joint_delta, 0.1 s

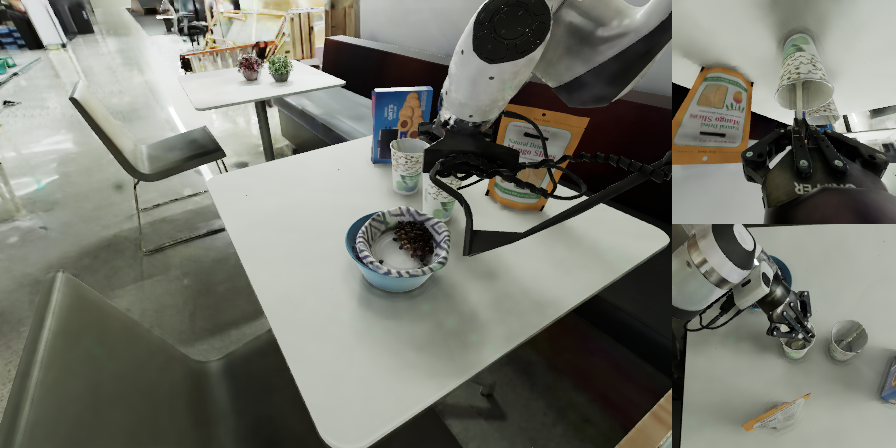R joints 8 9 -7 -139 -106 151 139, 558 -44 149, 57 -46 -68, 64 77 1, 10. Camera 121 441 422, 71 -37 -60, -48 -88 -4

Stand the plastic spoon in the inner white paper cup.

R501498502497503494498517
